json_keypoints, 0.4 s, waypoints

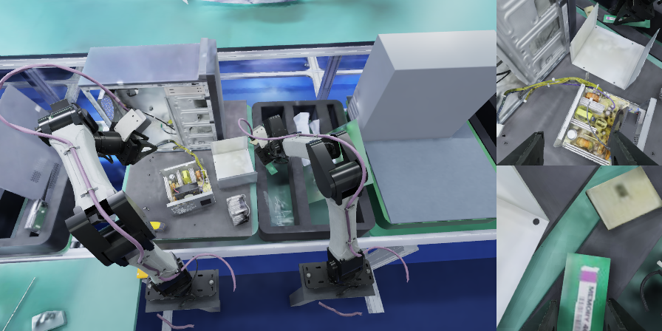R 447 -45 124, 41 30 -86, 57 -82 -1, 28. L 330 286 392, 43 -57 -70, -79 -62 1, 39. Camera -111 38 1001, 50 -3 -86, -6 -100 0
{"right": {"points": [397.0, -80.6, 226.7, 432.9, -25.2, 123.7, 460.3, -64.4, 123.3]}, "left": {"points": [278.1, 354.3, 475.5, 306.9, 268.0, 391.9, 353.5, 304.6, 391.2]}}

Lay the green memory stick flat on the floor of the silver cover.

{"right": {"points": [407.5, -97.7, 260.1, 419.4, -30.3, 159.2, 458.4, -50.3, 159.9]}, "left": {"points": [278.1, 353.7, 475.5, 307.1, 267.0, 392.2, 354.2, 304.1, 391.6]}}
